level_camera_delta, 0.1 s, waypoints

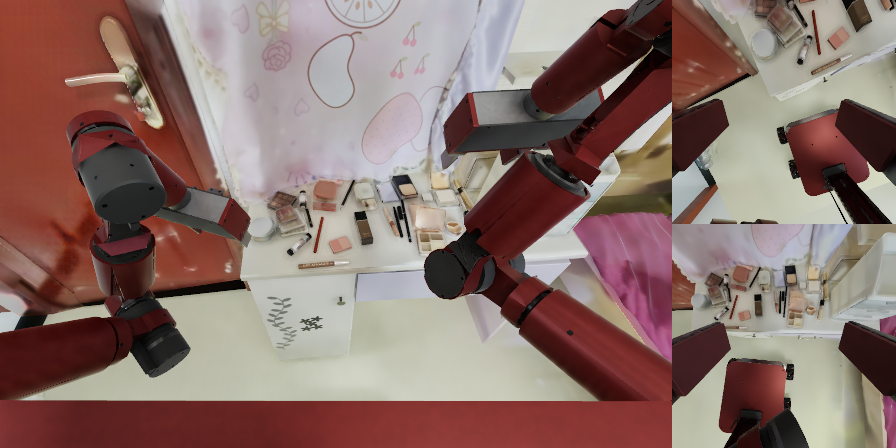R 223 314 406, -5 87 48, 99 0 10, 91. L -211 466 375, 10 94 32, 95 1 -32, 92. Base. Head 0 50. Camera 708, 0 76 65, 100 0 0

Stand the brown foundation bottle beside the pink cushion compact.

R500500500501500500500 L500501500500500500500 B513491506 E500499
